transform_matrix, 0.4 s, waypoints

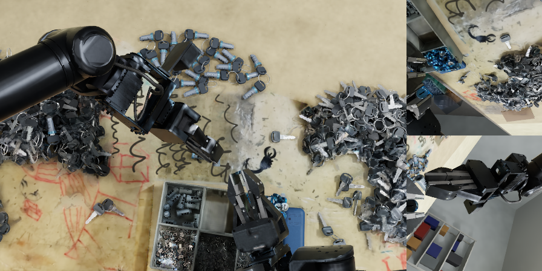R 322 -45 183, 91 38 16, 25 -81 53, 17. L 367 11 178, -35 -69 -63, -23 -59 78, 13. Camera 154 14 1073, 26 1 -96, 5 -100 0
right matrix: -0.331 0.247 0.911 0.322 0.441 -0.813 0.380 -0.045 0.834 0.527 0.161 0.183; gripper: 0.017
left matrix: 0.907 -0.230 -0.353 0.367 -0.419 -0.588 -0.693 0.011 -0.048 0.776 -0.629 0.178; gripper: 0.013

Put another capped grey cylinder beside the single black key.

right matrix: -0.373 0.173 0.912 0.330 0.443 -0.830 0.339 -0.023 0.816 0.530 0.233 0.183; gripper: 0.000
left matrix: 0.943 -0.119 -0.311 0.380 -0.322 -0.559 -0.764 0.007 -0.083 0.820 -0.566 0.193; gripper: 0.000
